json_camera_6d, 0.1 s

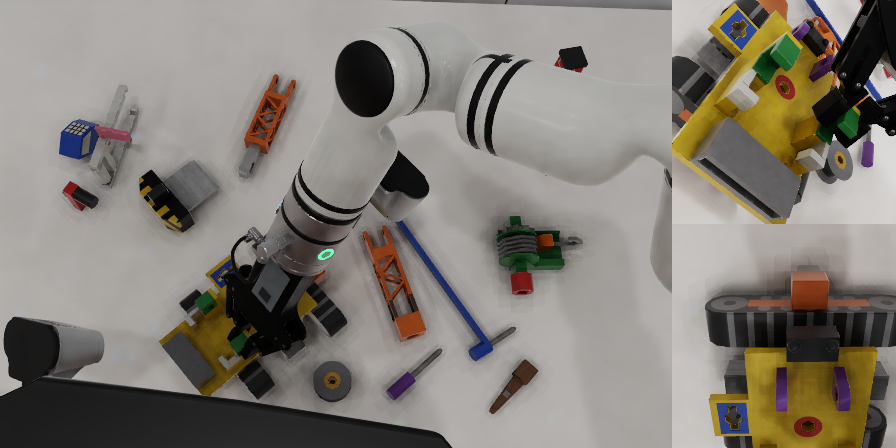R -86 110 680, -38 63 67, 66 69 -28, 12. L -85 196 671, 71 10 70, 70 2 -72, 31. Camera 756, 0 -38 -93
{"right": {"position": [-0.086, 0.110, 0.680], "rotation": [0.642, -0.340, 0.687, 0.664, 0.695, -0.276], "gripper": 0.012}, "left": {"position": [-0.085, 0.196, 0.671], "rotation": [0.087, -0.995, 0.054, 0.698, 0.022, -0.716], "gripper": 0.031}}

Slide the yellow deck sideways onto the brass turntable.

{"right": {"position": [-0.081, 0.106, 0.682], "rotation": [0.644, -0.334, 0.688, 0.660, 0.697, -0.279], "gripper": 0.000}, "left": {"position": [-0.085, 0.196, 0.671], "rotation": [0.087, -0.995, 0.054, 0.698, 0.022, -0.716], "gripper": 0.030}}
